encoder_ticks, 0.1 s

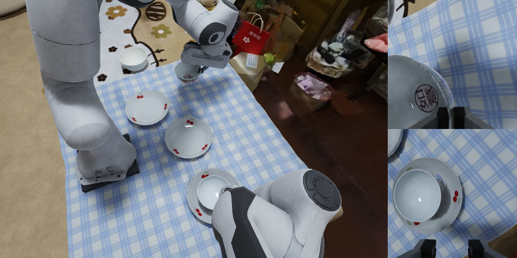R joints 34 18 17 -127 11 143 35, 330 35 156, -17 12 -98, 75 -63 -21, 31. L joints 10 21 14 -127 6 130 -16, 432 620 117, -34 4 -94, 92 -17 -34, 5. Camera 151 -3 774, 19 47 -86, 93 -37 0
2435,2249,2236,598,2178,3677,2450,31,2161,2290,2210,600,2121,3530,1865,5

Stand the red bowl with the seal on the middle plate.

2419,2227,2245,582,2207,3670,2425,30,2151,2283,2218,593,2133,3535,1859,0
